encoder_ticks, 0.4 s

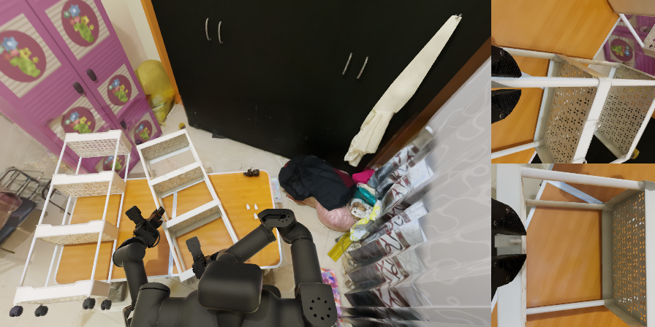R joints -76 -1 110 -121 -133 -10 -86, 206 152 245, 31 16 -94, 45 -89 0, 23. L joints 7 15 29 -112 60 59 23, 463 414 187, 74 5 -67, 41 -82 39, 14. Camera 26 -34 1446, 50 0 -87, 1 -100 0
1182,2040,3301,673,529,1929,1067,23,2125,2216,2377,776,2731,2714,2314,14

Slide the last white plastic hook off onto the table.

1254,2038,3295,724,588,1978,1065,17,2125,2216,2377,776,2731,2714,2314,0
